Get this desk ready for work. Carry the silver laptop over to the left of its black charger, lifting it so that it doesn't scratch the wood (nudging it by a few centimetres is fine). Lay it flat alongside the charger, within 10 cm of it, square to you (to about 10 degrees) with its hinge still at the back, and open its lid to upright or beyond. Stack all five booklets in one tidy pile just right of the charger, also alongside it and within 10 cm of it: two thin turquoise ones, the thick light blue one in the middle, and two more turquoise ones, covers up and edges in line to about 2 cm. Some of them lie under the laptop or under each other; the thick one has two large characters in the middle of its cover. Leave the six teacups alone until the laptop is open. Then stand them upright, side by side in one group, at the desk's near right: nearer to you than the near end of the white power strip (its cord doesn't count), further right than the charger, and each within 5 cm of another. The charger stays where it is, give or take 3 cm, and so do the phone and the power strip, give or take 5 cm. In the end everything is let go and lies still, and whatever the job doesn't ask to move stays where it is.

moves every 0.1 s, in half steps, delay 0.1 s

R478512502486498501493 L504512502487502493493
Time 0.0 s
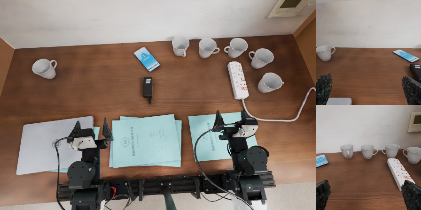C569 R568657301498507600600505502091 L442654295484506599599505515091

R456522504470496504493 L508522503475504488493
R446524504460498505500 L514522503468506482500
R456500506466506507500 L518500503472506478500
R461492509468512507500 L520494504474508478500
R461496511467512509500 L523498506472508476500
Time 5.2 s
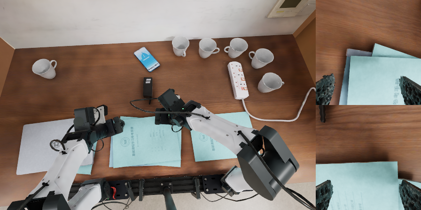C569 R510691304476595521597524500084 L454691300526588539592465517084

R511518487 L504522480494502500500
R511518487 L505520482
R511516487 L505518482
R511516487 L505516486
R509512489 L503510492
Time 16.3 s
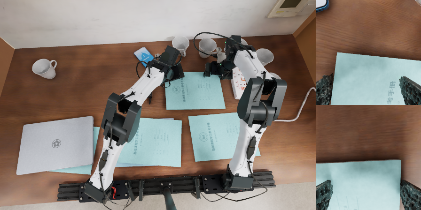C569 R572697363481597518598520495085 L521692364525589539593467515085

R394490499503482540500 L610498449490522471500
R393490495501482540500 L610492449490524471500
R395490492499482540500 L608484451492524471500
R393490489499482540500 L608480451492524471500
R393488491499482540500 L608478451491524469500
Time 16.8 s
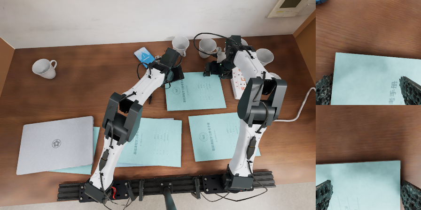C569 R572698364481596520598520495085 L521695363524589538593468516085

R393488489499482540500 L609478453493522468500
R393490489497482540500 L608478451491522469500
R395490488497482540500 L608476451492524471500
R395488488499482540500 L609472453491524469500
R393488489499482540500 L609472453493522468500
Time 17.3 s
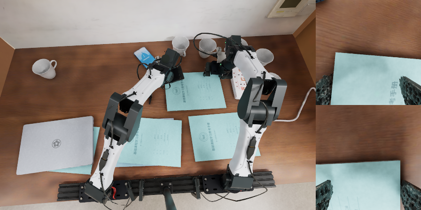C569 R572698364481596520598520495085 L521695363525589538593468516085

R415490491499484534500 L589476459494518474500
R435492493498486528500 L569482464492514481500
R455492496500490522500 L550486470493510485500
R474494500501492516500 L532490477495506488500
R492494501501494512500 L515494483495504492500
R512496503500496506500 L495498488494500498500
R520488504500496506500 L485490485494500498500
R525480506502496506500 L473482484494500496500
R520446498502498506500 L466452477
R511412493504500506500 L466420475498502496500
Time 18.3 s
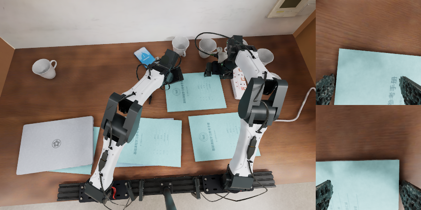C569 R573697362479596517597522496084 L520695360525590535594469516084

R486410481508502505500 L451416470502502498500
R470408472514502505500 L443416466508502497500
R456410453515504507500 L438428459508504497500
R461424467515504507500 L456446473508502497500
R457436461511506507500 L456454471508504497500
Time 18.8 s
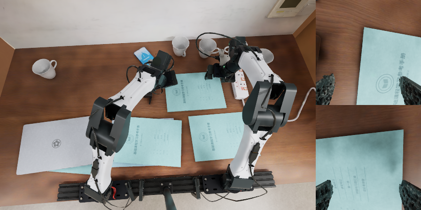C569 R569690354477596517597524495084 L511687350523591533595471514084

R454446454509508509500 L451458464508504497500
R447444440507508509500 L440456453506504500500
R459442461511506507500 L456450473508502497500
R459442463511508507500 L456452475510504497500
R456448455511508509500 L453460466510504497500
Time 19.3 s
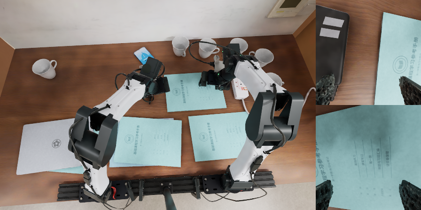C569 R560687343475595519596526493084 L502685342523591534595472511084

R449452440507508509500 L442464451506504500500
R461452459509508507500 L455462469508504497500
R459454461509508509500 L458462471508504497500
R456458453509510509500 L453468464508504497500
R447460438507508509500 L444472452506504500500
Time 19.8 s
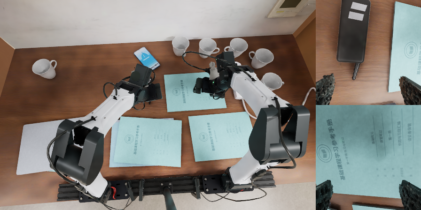C569 R551685332473594520595529490084 L493683331522592533596473509084

R461460459507508507500 L457470469508504499500
R463462461507510507500 L458472471508504499500
R458470453507510507500 L453478462508506499500
R449472438507510509500 L444482450506506500500
R465470459507510507500 L459478469508504497500
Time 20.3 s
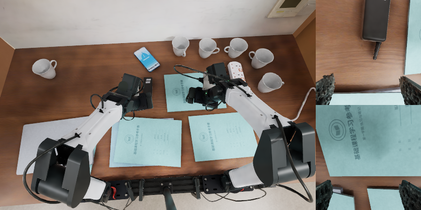C569 R540683319470593521594533489084 L482683321521592534597475506084

R469472460506512505500 L461480469508504497500
R464478455506512505500 L455488460508506499500
R453480440506510505500 L446490448506506500500
R469476460506510505500 L461486467508506499500
R473478464506512505500 L466486471506506500500
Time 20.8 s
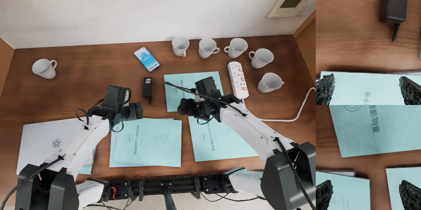C569 R531683308467592522592536488084 L473682312521591535597476503084

R473482466506512505500 L463492465504506500500
R471484460504512506500 L461492463504504500500
R475480470504512506500 L467492465504504498500
R482480479506512504500 L476492472504504498500
R487480485506510504500 L478494476
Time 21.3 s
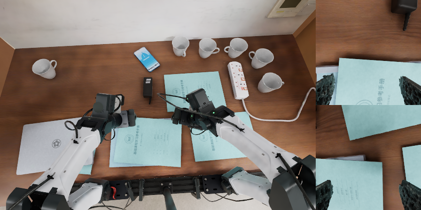C569 R524683300465591523591539485084 L467683306521591537597477500084

R489482489506510504500 L482494479
R491482493506508502500 L485494483502504498500
R493482493506508502500 L487492485
R494480495506508504500 L487492485
R496480494508506503500 L487492485
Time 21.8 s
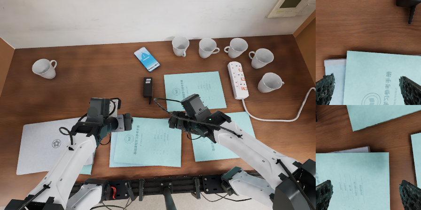C569 R522684296465591523590539483084 L464683303521590537597478498084

R494480496508506503500 L487494485
R498482498506506502500 L491494489
R500480504506506502500 L495492492
R503480508508504501500 L498492494
R503480508508504501500 L498492494
